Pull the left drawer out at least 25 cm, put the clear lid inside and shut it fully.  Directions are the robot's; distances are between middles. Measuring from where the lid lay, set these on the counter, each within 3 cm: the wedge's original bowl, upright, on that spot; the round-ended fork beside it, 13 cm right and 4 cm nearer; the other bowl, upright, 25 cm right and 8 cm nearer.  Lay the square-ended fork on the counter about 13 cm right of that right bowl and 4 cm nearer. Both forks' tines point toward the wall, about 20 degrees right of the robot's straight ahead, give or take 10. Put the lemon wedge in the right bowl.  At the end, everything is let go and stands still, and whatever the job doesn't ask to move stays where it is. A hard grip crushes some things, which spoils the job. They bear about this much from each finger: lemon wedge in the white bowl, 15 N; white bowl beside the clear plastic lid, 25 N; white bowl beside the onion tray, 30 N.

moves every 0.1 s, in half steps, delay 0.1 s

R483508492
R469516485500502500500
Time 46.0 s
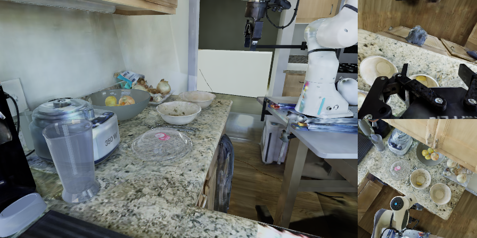C522 R569521477497600508496508400089e687429482

R432536468498506500500
R400552452498510500500
R367566436497514497500
R347578426495514495500
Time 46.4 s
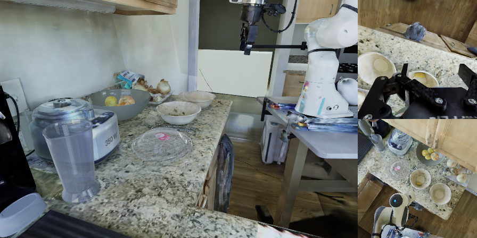C522 R560526472495599508493508401089e677426481

R333584422494516492500
R325588423494516492500
R322590426494516492500
R320590427496516493500
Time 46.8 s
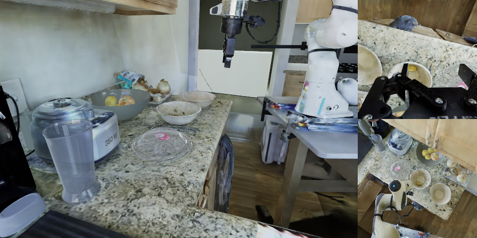C522 R537539460497600505486504401089e645422480

R319590429497516495500
R318588427497516497500
R318588427497516497500
R320586426497516497500
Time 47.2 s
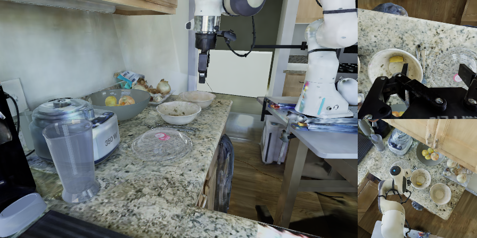C522 R517549451499600503480503402089e620428479

R321588424496516499500
R323588424499516498500
R331584430500516498500
R338578438501514496500
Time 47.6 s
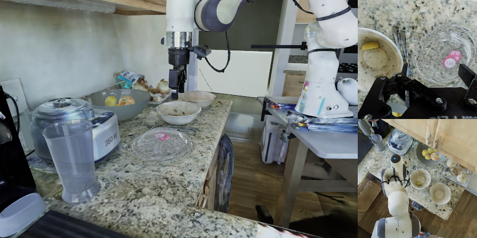C522 R495561440499600499473499404089e597442478

R365562452502512499500
R389548464502510499500
R426528483504508499500
R452510493506504499500
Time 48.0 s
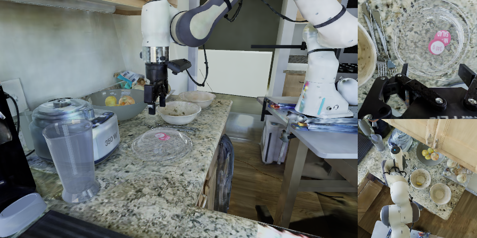C522 R480571432500600497468497405089e584457474

R471498501506504499500
R482492506506502499500
R488492507506502499500
R490494508506502499500
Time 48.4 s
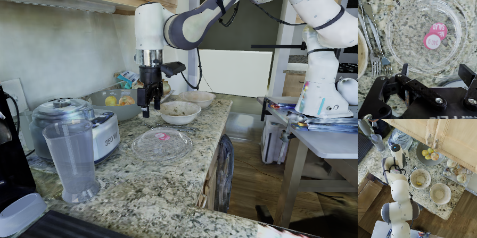C522 R477571432500600497468498405089e582461473

R492496506506502499500
R495500503
hold
hold
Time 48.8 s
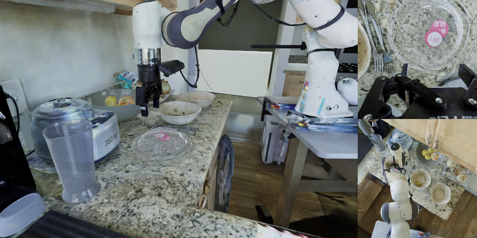C522 R476570432500600500467500406089e581462472

hold
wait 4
R489512504501500504500
R476524507503500507500
R448554513505498515500
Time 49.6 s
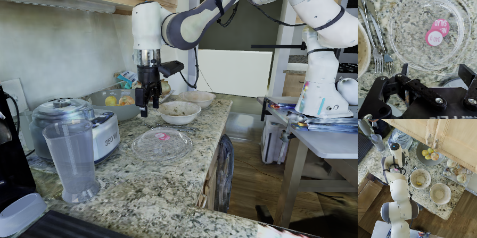C522 R475572434499600502467502406089e580465471

R421582514505498524500
R422606511505498524500
R431620505503500521500
R456614496501500515500
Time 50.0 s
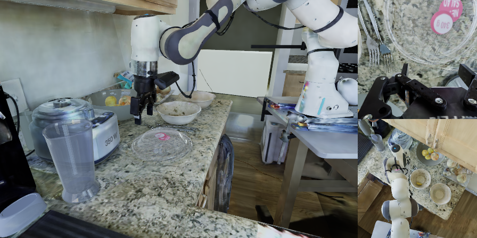C522 R467583437491600505468502405089e577471470

R474600490500500510500
R506564475498500508500
R531532462498500508500
R554508453499500506500
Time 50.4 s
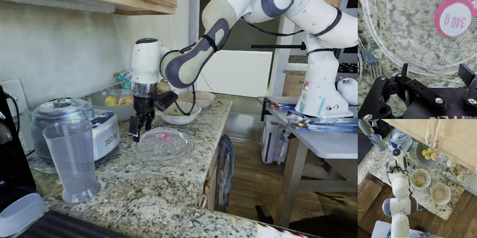C522 R467597434489599505468501405089e575478468

R573494451
R590490455
R600490459
R605490465
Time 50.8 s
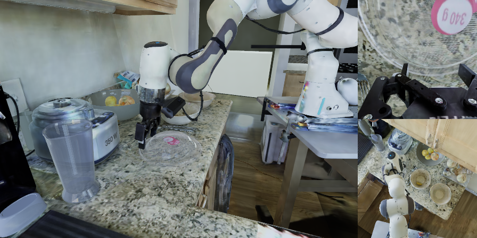C522 R475597425487599505468501405089e578475464

R606490467
R599490474
R589490480
R565490493
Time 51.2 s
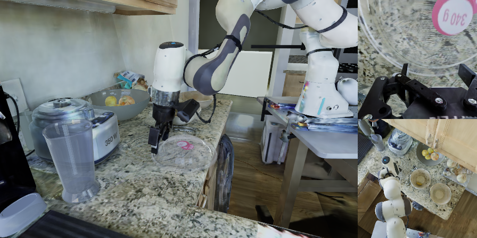C522 R488597417488599505468501405089e581468461

R544492504
R526492510
R518492512
R514492509
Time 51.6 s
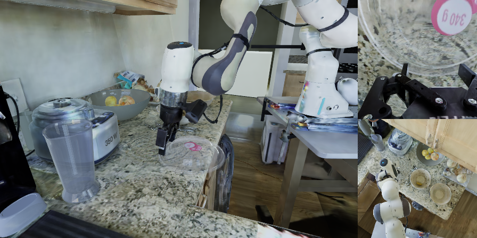C522 R490597417488599506468502405089e583465460

R515492508
R515492508
R515494506
R509498504
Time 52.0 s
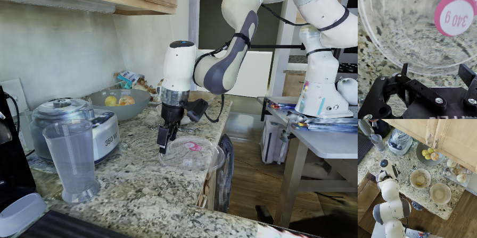C522 R491596418487599505468500405089e584464461

R506500501
hold
R498504500
R496504499
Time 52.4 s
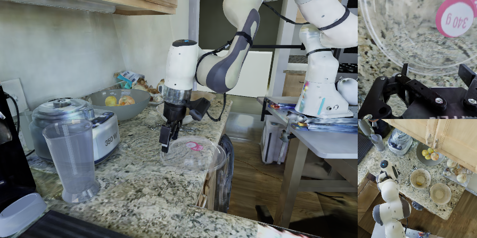C522 R493596419487599505468500405089e585462461

R496502499
R496502499
R496502499
R496502499
R496502499
R496502499
R494484499
R492466498
R497424495502496499500
R504388493505490495500
R538392476520470486491
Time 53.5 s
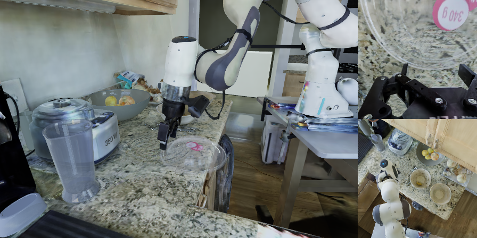C522 R490590418485599505468500405089e586460461

R569408459532452479491
R591438443542438477486
R599464435546432478494
R600482433551430483488
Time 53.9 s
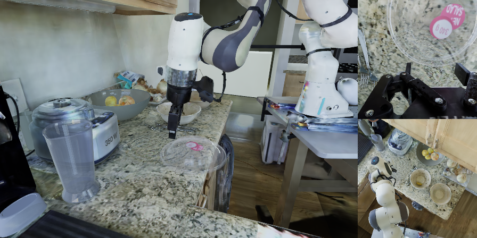C522 R501578411491598519493519402073e592454457

R597490436552428487493
R592500441552426496487
R589508443553426500493
R588526447552426508488
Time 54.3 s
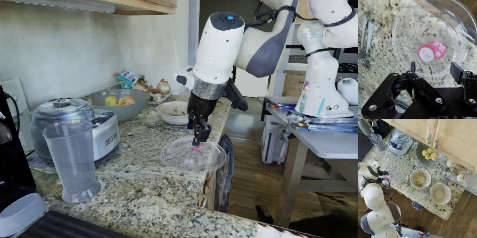C522 R514578400481590539527543414059e598454447

R590540449551426512494
R587556450549426520487
R587566452545428527493
R583576451541430534487
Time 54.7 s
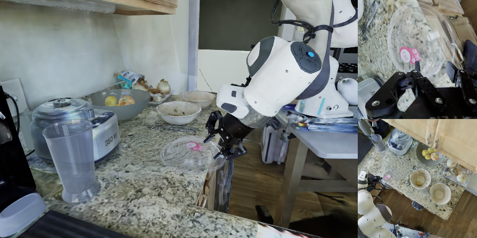C522 R527585391455577546551564443045e605456437

R579584451537430537494
R552612461530436538491
R525636471524444536500
R490646489518460529500
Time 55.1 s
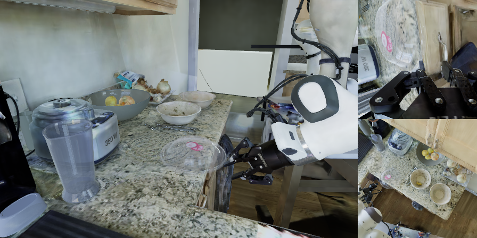C522 R538600383427558536552581473035e612465425

R465648500513472524500
R455620498509484516500
R457594490505488513500
R469556483504494509500
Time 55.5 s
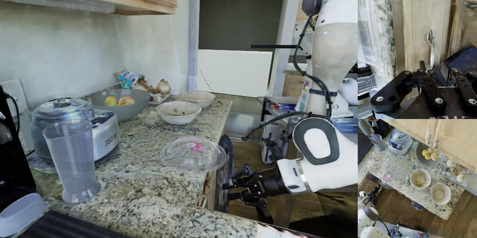C522 R534620386418549530546587484035e612480417

R482528479501496506500
R490508481
R493500484
R496498489
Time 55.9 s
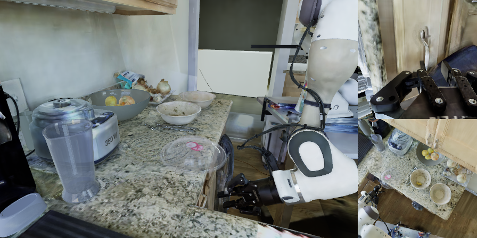C522 R533622385417548529545588484035e612485416

R498500491
R499502494
R500504498
hold
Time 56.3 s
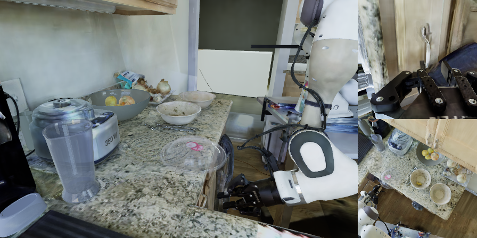C522 R533622383416547528545588484035e612486416

hold
hold
hold
hold
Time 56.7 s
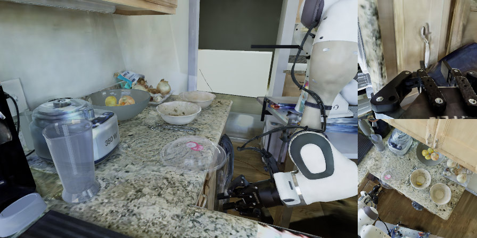C522 R532623383416547528544588484035e612487416

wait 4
R487504505
R471512510
R452522513
R437534516
R437540516
R440544511501496494500
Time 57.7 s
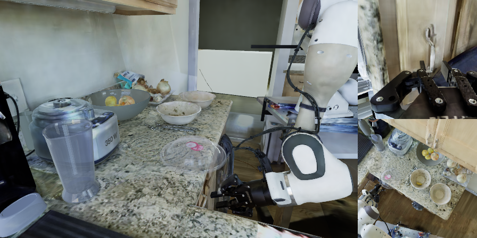C522 R525625387416545531542589483035e610491416

R448542504501494494500
R453538499501492494500
R466528494501492494500
R478522491501492494500
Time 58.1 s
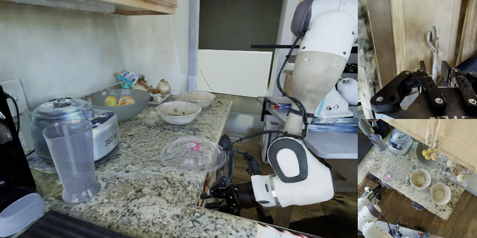C522 R519628389416545531542589483035e608494417

R486516489501492494500
R493512488501492494500
R492510490503492495500
R494510490503492495500
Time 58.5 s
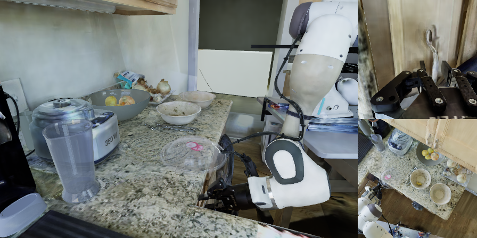C522 R518629388416546530543589484035e607496418

R493508494501494496500
R495508497
R498504500
hold
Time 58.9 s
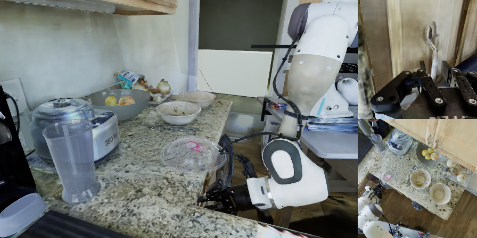C522 R517630388416547529544588485035e606496418

hold
hold
hold
hold
hold
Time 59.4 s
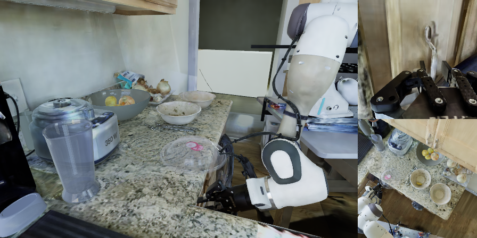C522 R518630388416547528545588485035e606496418

R500498502500500500464
R500498502500500500464
R500498502500500500467
R500498502500500500477
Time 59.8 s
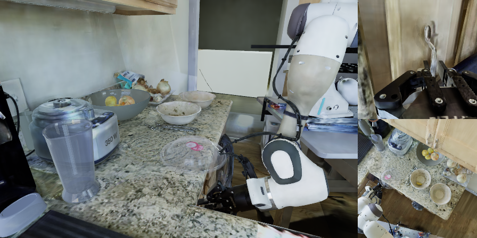C522 R518630388416547528544588485012e606496418

R500498502500500500487
R500500502500500500488
R513500497500500500488
R526500494500500500488
R553500484
R580500473
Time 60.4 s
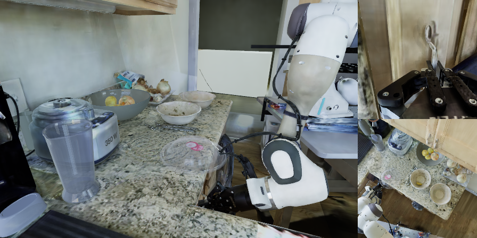C522 R518630388416547528544588485012e607496418

R618500462
R644500453
R663500445
R671500443
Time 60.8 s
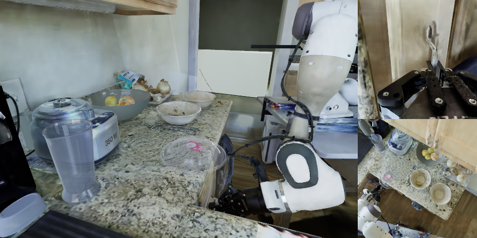C522 R531630383416546529544589486012e611495415

R669500445
R664500446
R658500448
R653500449
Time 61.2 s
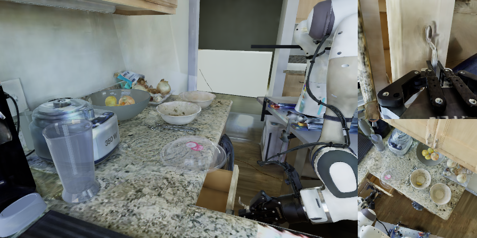C522 R555630375416546529544589486012e621493411

R649500450
R647500450
R636500455
R624500459
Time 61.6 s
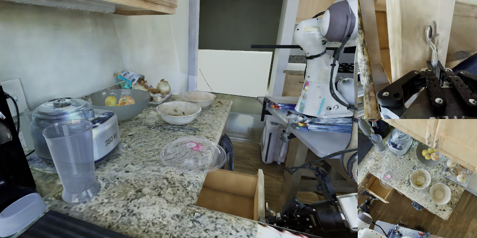C522 R574630368416547527546588486012e628493408

R598500467
R576500474
R546500486499506504490
R527500492499506504490
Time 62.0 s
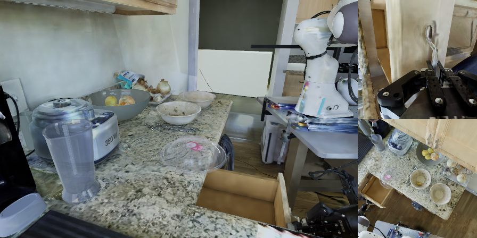C522 R584630365417548527546588486012e633493407

R513500497499506504490
R509500498499506504490
R509500498499506504490
R509500498499506504490
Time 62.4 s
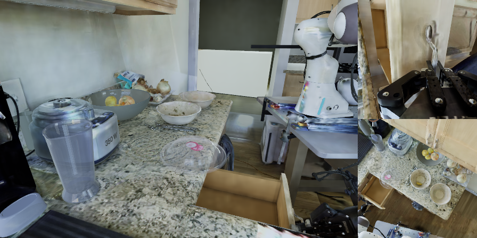C522 R584630365417548527546588486012e633494406

R509500498499504504490
R509500498
R509500498
R506500499
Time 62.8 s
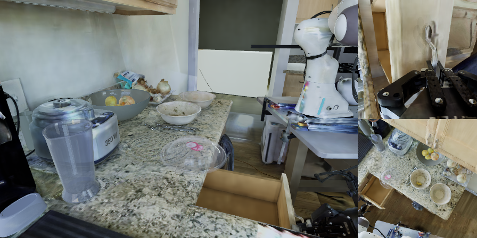C522 R585630365417547529545588485012e634495406

hold
hold
R496500501
R495500503
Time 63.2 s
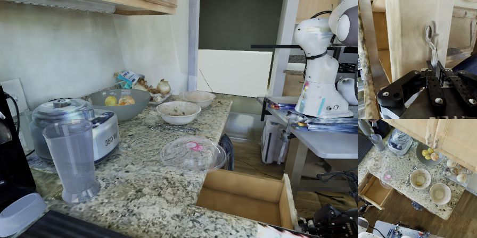C522 R586630364416547529544588485012e635495406

R495500503
R495500503
R495500503
R495500503
R495500503
R495500503500500500526
R495500503500500500526
R495500503500500500526
R500502502500500498517
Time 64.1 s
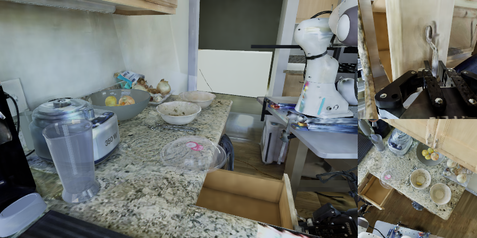C522 R585630365416546529544589484030e635495406

R504502499500500498508
R504502499
R504502499
R504502499
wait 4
